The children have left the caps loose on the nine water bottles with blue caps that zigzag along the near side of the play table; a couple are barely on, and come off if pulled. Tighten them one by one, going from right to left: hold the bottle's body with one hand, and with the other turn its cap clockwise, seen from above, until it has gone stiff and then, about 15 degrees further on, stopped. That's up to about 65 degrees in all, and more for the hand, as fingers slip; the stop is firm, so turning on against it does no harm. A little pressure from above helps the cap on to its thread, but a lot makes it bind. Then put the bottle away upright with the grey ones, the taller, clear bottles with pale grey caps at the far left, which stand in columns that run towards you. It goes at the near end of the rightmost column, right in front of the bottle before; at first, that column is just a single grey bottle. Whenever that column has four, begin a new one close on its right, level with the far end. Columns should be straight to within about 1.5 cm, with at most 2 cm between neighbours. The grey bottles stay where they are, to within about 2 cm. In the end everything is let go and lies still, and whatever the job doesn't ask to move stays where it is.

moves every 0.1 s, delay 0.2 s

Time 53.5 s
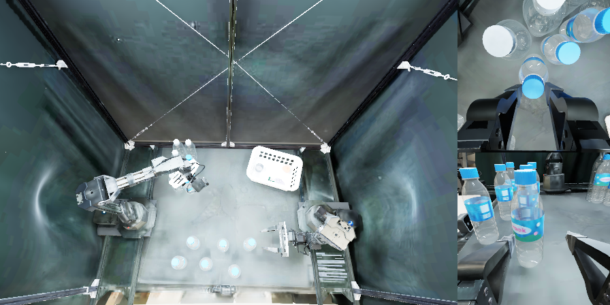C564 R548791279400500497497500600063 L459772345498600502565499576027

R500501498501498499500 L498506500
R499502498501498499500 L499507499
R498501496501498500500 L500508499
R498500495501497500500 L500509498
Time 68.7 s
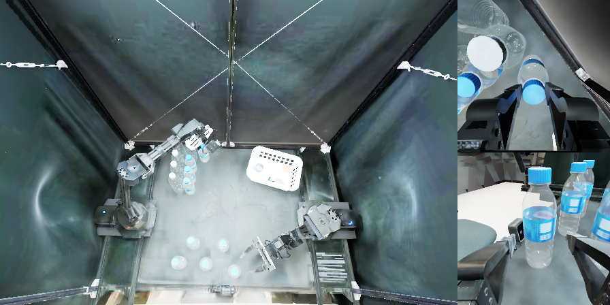C564 R527791253413501451451500587062 L475775393503600504565495575028

R501501498 L499510503
R501501498 L499510503
L499507503
L499504502
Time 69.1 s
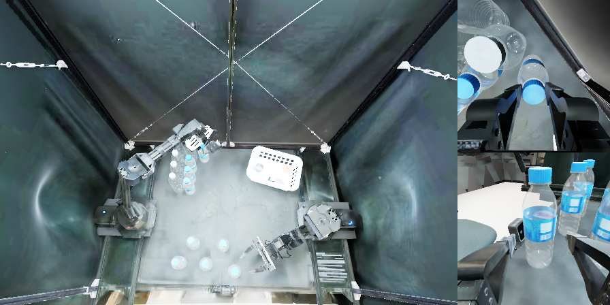C564 R528791252413501451451500587062 L474777394502600504565496576028

L500502500
hold
hold
R493500497 L501501500500500500520
R485499494 L500502500500500500521
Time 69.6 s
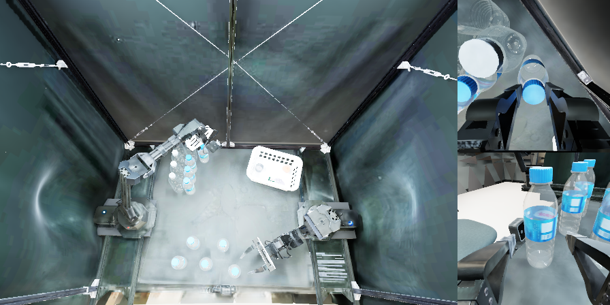C564 R528791252413501451451500587062 L474778394502600503565496576028

R476500490 L500501500500501500514
R470499487
R470499487 L500494499
R473500488 L499487499
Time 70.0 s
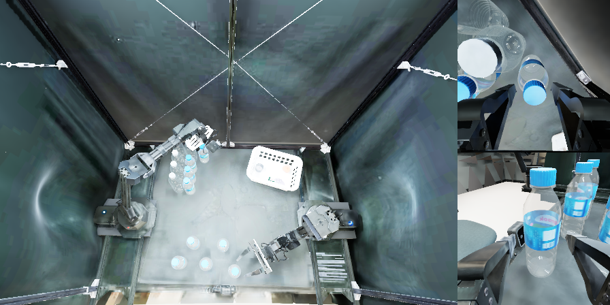C564 R521791248413501451451500587062 L474778394502600504565496576047

R479499492 L502478497500499500500
R483498494 L503472496
R489499498 L506473491500498500500
R494498499 L508473486500497499500
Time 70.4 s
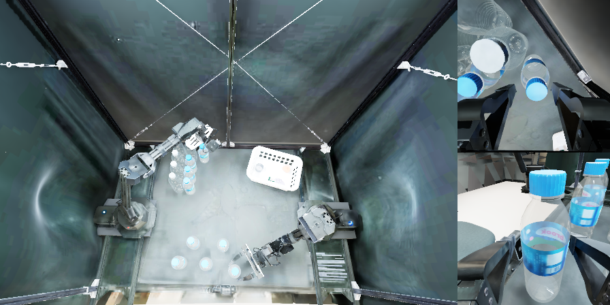C564 R513792244413502451451500587062 L474773394501600503564497577047

R497498502 L511479479501497499500
R498497502 L513483476501496498500
R498498503499500501466 L514486473501496498511
R498498502499500501466 L512490472501495499511
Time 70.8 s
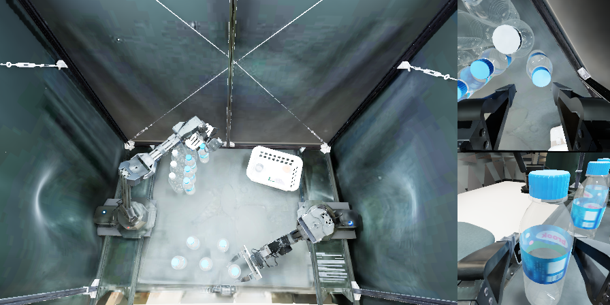C564 R512792243413502451451500587062 L476768389500600502559498581047

R499498502499500501478 L511493470501495499506
R500498501500500501481 L511494470500495499500
R500492501500500500481 L511494470500495499500
R499486501500500500481 L510494471500495499500
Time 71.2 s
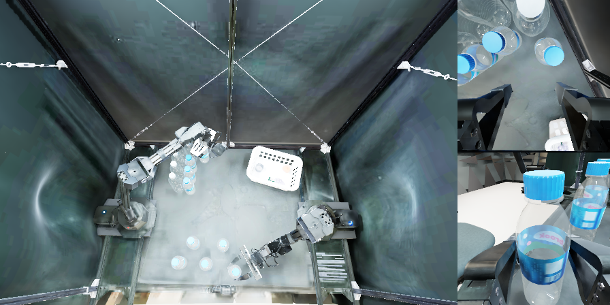C564 R512792244413501450450500587049 L480767380500600502552498585057

R502484505500501501490 L511494471501495499500
R504482510499502502490 L511494470501495499500
R509484518499504502490 L511494470501496499500
R511486525499506502490 L510494471501495499500
